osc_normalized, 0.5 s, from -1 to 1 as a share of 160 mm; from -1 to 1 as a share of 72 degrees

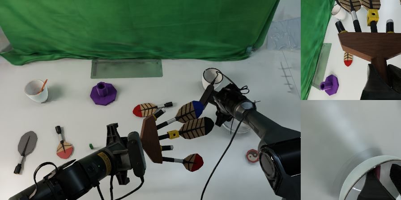R 433 -280 42, 29 -31 -90, 76 -50 42, 30. L 240 45 212, 56 -48 -68, -82 -19 -54, 22. Camera 12 15 824, 51 -2 -86, -1 -100 2

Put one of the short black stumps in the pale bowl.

[-0.155, -0.077, 0.525, 0.137, 0.030, -0.002, 0.38, 0.000, 0.000, 0.000, 0.000, 0.000, 0.000, 1.00]
